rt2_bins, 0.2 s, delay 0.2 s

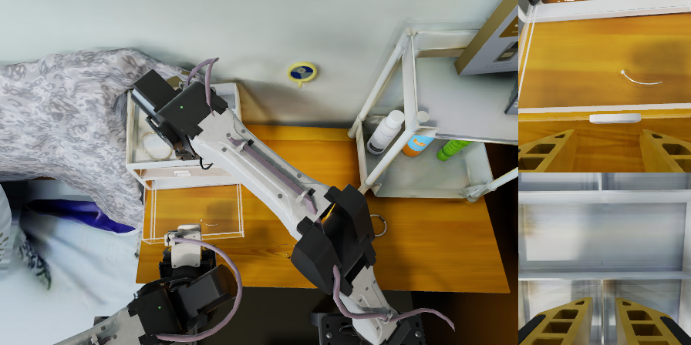R 361 96 155, 33 0 -95, 6 -100 2, 15. L 172 138 38, 70 6 -71, 5 -100 -4, 45. Camera 65 -4 776, 35 0 -94, -1 -100 0

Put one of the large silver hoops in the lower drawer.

0 129 113 142 132 123 142 211 128 130 150 138 138 107 131
